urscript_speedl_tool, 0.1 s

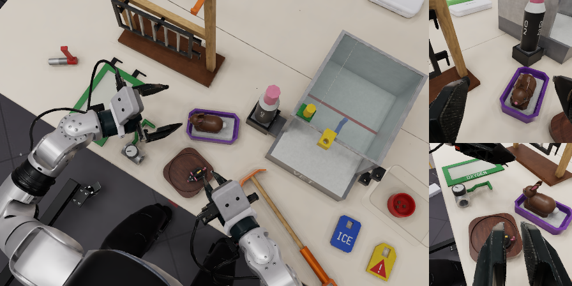R -7 737 109, -50 37 79, 85 1 53, 16. L -87 731 249, 90 24 35, 36 1 -93, 76. Camera 849, 0 97 24, 100 0 0

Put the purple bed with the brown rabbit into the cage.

speedl(in_tool([-0.029, 0.078, 0.076, -0.55, -0.26, 0.33]), a=5) # right
rq_move(209) # right
speedl(in_tool([0.003, -0.002, 0.002, 0.00, 0.00, 0.00]), a=5) # left
rq_move(17) # left
